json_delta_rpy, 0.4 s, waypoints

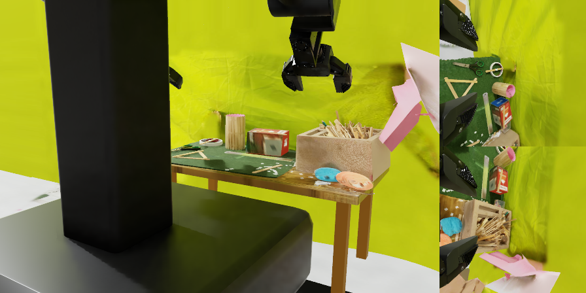R 268 -229 218, 80 12 -58, 14 -99 -1, 82. L 261 238 208, 79 -10 -60, -14 -99 -1, 82. Camera -768 -576 310, 83 52 -21, 53 -85 0

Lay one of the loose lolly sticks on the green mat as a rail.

{"left": {"position": {"x": 4.8, "y": -11.1, "z": -47.3}, "rotation": {"roll": 1.8, "pitch": 13.0, "yaw": -1.8}, "grip": 0.46}}
